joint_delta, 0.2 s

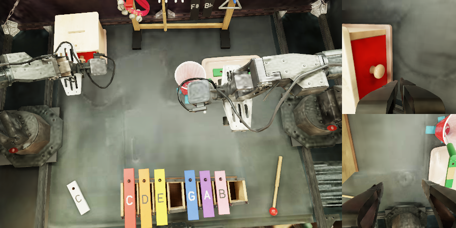R joints 3 -10 12 0 80 3, -15 -135 232, 0 12 -99, 100 -1 0, 59. L joints 31 -18 54 31 45 9, 202 300 77, 42 1 -91, -91 -4 -42, 2. Camera -201 6 854, 28 0 -96, -6 -100 -1

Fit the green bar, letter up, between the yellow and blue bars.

R448478534508507445501 L500500500500500500501
